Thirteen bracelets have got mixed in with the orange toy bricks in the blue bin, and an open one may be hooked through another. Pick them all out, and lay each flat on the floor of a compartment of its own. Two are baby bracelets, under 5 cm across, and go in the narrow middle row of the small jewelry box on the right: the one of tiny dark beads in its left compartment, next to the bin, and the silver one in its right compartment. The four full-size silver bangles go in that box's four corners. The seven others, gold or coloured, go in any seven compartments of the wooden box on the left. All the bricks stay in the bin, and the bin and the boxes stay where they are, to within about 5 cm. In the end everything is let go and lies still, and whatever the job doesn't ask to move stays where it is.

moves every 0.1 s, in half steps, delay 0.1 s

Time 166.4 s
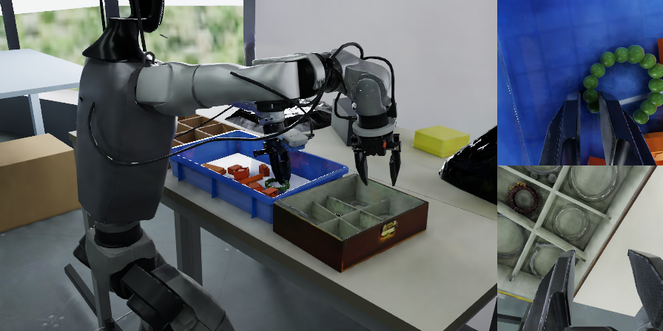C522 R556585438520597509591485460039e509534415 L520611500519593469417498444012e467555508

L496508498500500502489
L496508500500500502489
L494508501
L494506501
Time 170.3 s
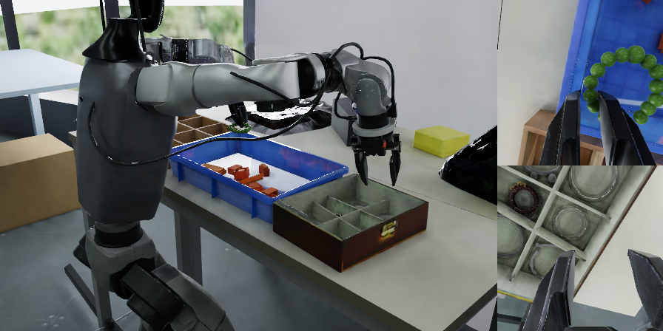C522 R556585438520597509591485460039e509534415 L494590547534593488446509416012e437543538

L447502608509476493490
L447508608509476493490
L455512591510480495490
L462512578508484495490
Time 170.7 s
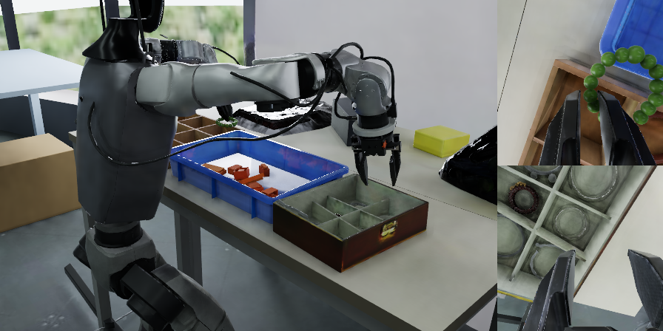C522 R556585438520597509591485460039e509534415 L486592563537593496457514411012e431544539

L472510557506488495490
L478508543504492498490
L488504521
L493502511
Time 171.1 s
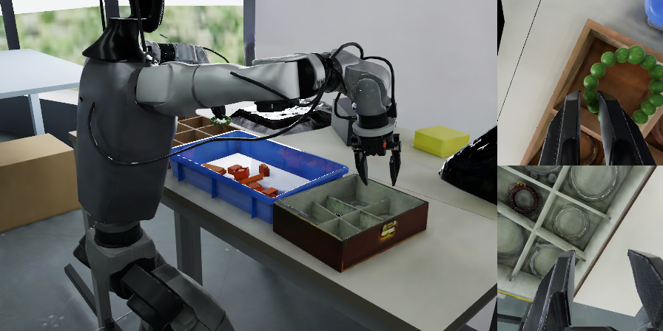C522 R556585438520597509591485460039e509534415 L482593572539592501463517408012e430545539

L495502507
L494502505
L494502505
L496502502
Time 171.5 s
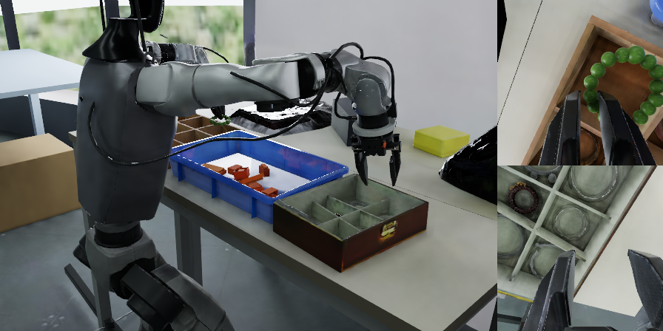C522 R556585438520597509591485460039e509534415 L481593573539592501463517408012e431545539

L494502505
L494502505
L494502505
L494502505
L494502505
L496502504
L496502504
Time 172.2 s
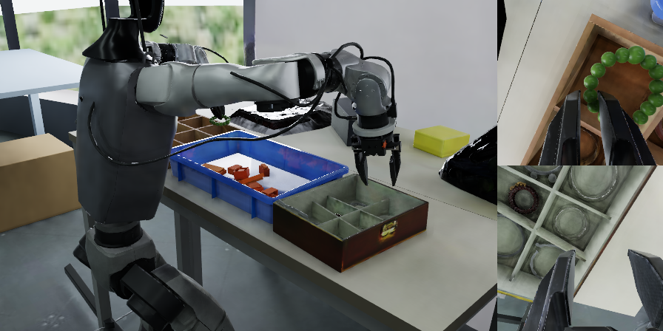C522 R556585438520597509591485460039e509534415 L481593573539592501464517408012e431545539

L496502504
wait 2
L498508502
L498514504
L500528504
L501540506
L499550506
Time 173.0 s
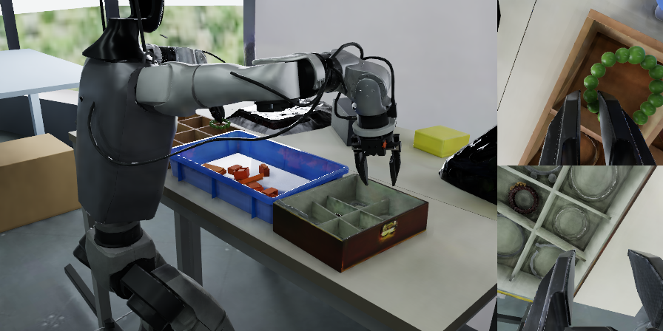C522 R556585438520597509591485460039e509534415 L481598573539592501463516408012e432548538

L501552506
L499546506
L499538506
L497526506
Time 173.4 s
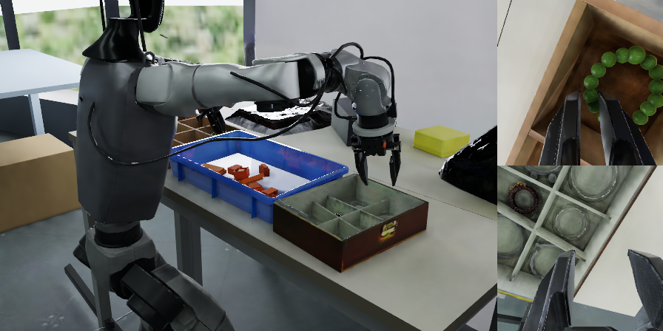C522 R556585438520597509591485460039e509534415 L481607573539592501463517408012e434552537

L496518504
L496510504
L498506502
L498502502502498500514
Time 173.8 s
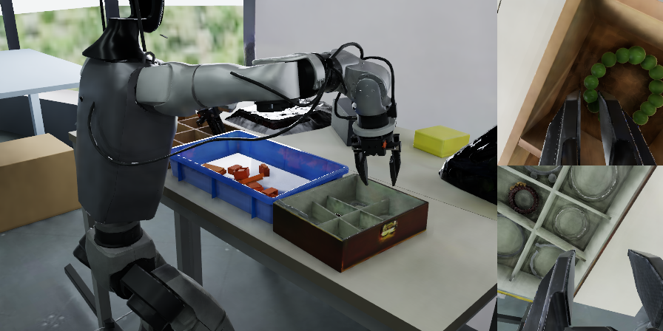C522 R556585438520597509591485460039e509534415 L481609573540592501464517408011e435554537

L498502502502498500507
L496502502
L496502500
L496502500
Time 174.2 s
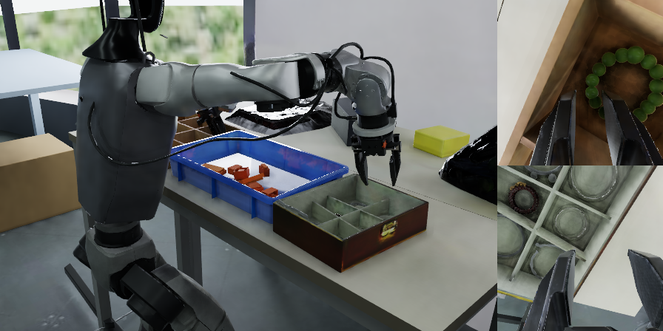C522 R556585438520597509591485460039e509534415 L481609574540592503465518408018e435554537

L498502500
L496502502
L498502502
hold
L498498500
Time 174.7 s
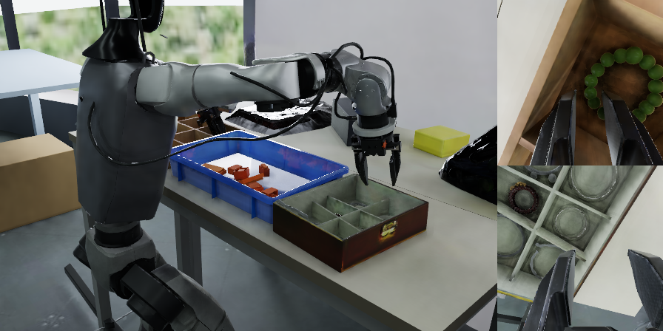C522 R556585438520597509591485460039e509534415 L481609573540592503464518408018e434554537

L496490500
L496470498
L496452498
L498428496
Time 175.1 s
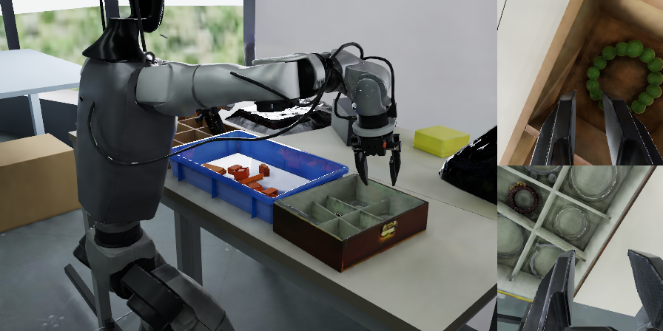C522 R556585438520597509591485460039e509534415 L480605574539592504465519408018e432551538

L499414492
L493414491498502500522
L487422489496502500522
L485448492496500502512
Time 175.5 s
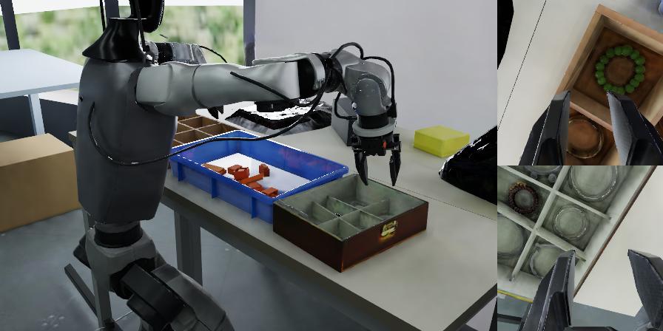C522 R556585438520597509591485460039e509534415 L479591574540592504465519408033e429544539

L487466493
L493486495
L498494498
hold
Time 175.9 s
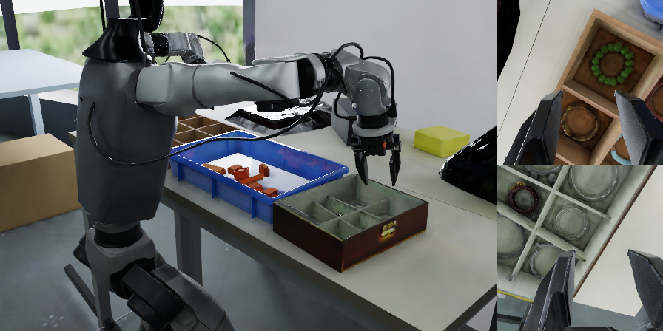C522 R556585438520597509591485460039e509534415 L477585573539592503465517408039e426541539

hold
hold
hold
hold
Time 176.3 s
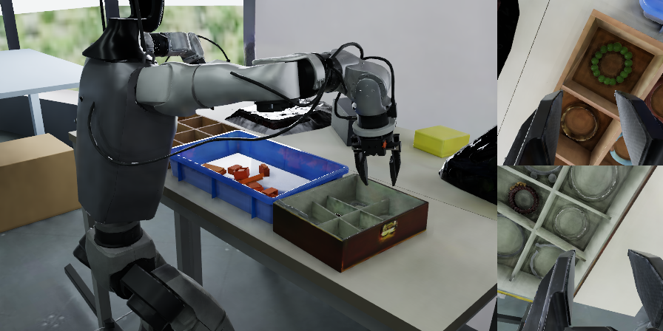C522 R556585438520597509591485460039e509534415 L477585573539592503465517408039e427541539

hold
hold
hold
hold
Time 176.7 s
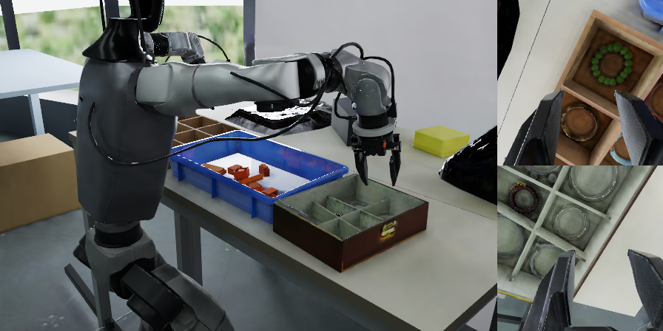C522 R556585438520597509591485460039e509534415 L477585573539592503465517408039e427541539

hold
hold
hold
hold
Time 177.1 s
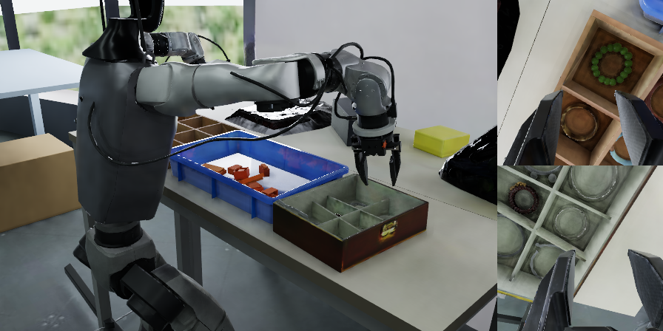C522 R556585438520597509591485460039e509534415 L477585573539592503465517408039e427541539

done
